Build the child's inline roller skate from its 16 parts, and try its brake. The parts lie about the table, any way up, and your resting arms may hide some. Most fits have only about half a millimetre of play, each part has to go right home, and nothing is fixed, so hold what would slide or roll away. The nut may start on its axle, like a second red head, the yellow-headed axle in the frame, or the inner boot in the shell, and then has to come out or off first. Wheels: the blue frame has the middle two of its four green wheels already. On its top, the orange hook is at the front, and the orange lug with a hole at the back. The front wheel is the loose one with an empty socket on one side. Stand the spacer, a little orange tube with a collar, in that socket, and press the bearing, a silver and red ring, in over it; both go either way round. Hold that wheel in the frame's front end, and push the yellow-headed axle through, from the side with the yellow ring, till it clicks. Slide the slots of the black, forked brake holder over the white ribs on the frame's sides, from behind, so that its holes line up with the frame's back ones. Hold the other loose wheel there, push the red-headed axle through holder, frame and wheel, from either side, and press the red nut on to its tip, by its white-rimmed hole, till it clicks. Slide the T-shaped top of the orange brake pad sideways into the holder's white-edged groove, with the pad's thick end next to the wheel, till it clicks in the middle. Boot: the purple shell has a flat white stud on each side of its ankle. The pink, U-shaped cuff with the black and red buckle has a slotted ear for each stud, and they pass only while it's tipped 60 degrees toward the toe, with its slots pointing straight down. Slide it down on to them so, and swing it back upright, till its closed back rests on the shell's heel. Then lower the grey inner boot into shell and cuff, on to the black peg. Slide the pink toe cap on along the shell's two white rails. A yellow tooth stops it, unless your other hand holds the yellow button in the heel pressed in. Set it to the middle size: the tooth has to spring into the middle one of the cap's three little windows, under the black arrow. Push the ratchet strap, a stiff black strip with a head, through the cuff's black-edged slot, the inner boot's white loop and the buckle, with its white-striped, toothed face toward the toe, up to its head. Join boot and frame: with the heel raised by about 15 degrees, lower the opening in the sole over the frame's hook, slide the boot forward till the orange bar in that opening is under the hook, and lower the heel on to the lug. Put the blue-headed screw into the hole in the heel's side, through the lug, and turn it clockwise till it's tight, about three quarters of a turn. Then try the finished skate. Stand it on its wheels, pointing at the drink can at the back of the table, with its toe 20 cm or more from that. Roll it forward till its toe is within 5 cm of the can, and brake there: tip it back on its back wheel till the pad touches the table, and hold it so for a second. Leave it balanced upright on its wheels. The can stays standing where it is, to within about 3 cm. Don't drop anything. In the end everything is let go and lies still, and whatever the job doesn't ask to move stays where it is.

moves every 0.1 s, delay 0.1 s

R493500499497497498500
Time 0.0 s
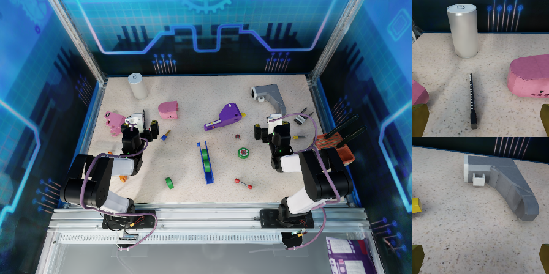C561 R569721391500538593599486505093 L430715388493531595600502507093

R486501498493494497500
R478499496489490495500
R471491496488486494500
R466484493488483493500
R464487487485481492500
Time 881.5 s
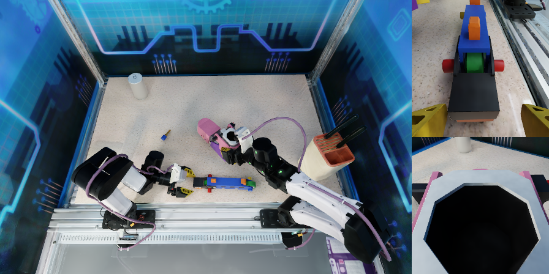C561 R522701355439541568576505565073 L488734323593535492493497400061

L509503507504495500500
L510504505503495500500
L507503506503495500500
L507503507503495500500
L508502507503495500500
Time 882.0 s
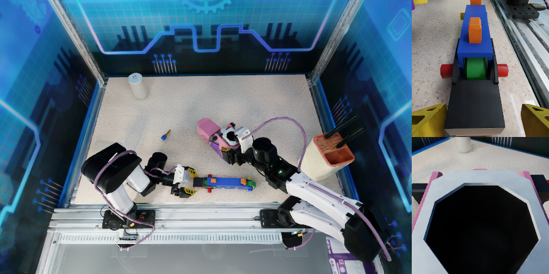C561 R522701355439541568576505565073 L491735324593535493494498400061

L509503505503496500500
L507502506503496500500
L505500508504496500500
L504499509504496499500
L504499509504496499500
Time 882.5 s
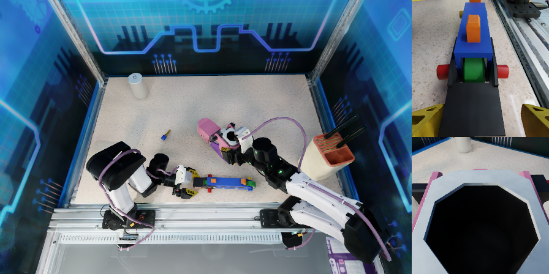C561 R522701355439541568576505565073 L493736323593536493494497400061

L504499508504496499500
L504499508503496500500
L503498507503497500500
L502498505502497499500
L502498504
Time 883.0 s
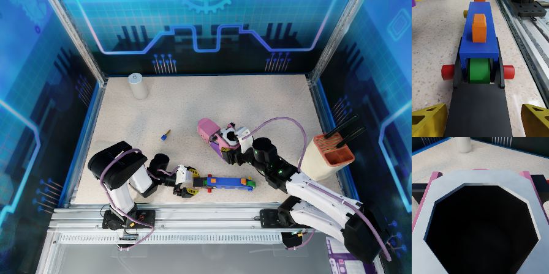C561 R522701355439541568576505565073 L493736324593536496496499400061

L501499502
hold
hold
L499501498
L499501498
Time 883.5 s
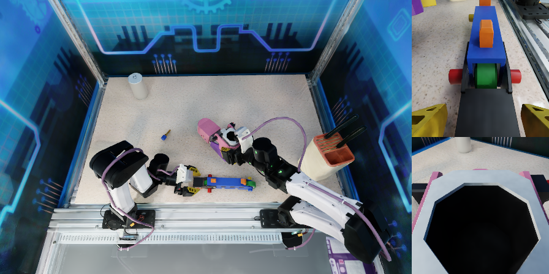C561 R522701355439541568576505565073 L494735326594535499498501400061

L499501498
L499501498
L499501498
L499501498
L499501498
L499501499500500501465
L499501499500500500465
L499496499500500500482
L499490500500500500488
L499485499500500501488
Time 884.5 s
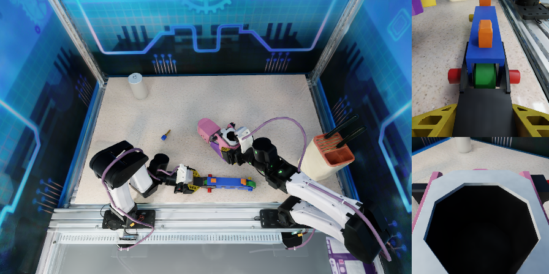C561 R522701355439541568576505565073 L494735326594535499498501400040

L499481499500500500488
L501479500
L502478501502502497490
L504480501503502496490
L505481502504503495490
